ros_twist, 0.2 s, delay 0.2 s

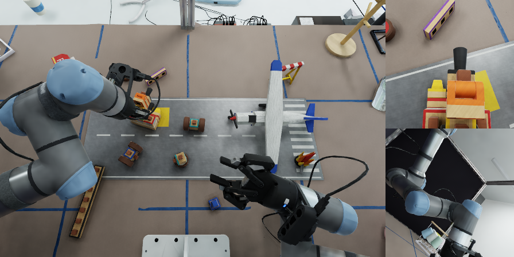R 286 -79 266, 33 92 22, 66 -39 64, 48. L 495 158 103, 24 -10 -97, -31 -95 2, 32. Camera 226 -18 691, 35 -1 -94, -1 -100 1

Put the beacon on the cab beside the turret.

right_twist: {linear: {x: 0.000, y: 0.000, z: 0.000}, angular: {x: 0.00, y: 0.00, z: 0.00}}
right_gripper: {position: 0.048}
left_twist: {linear: {x: 0.005, y: -0.004, z: 0.016}, angular: {x: -0.02, y: -0.03, z: 0.00}}
left_gripper: {position: 0.048}
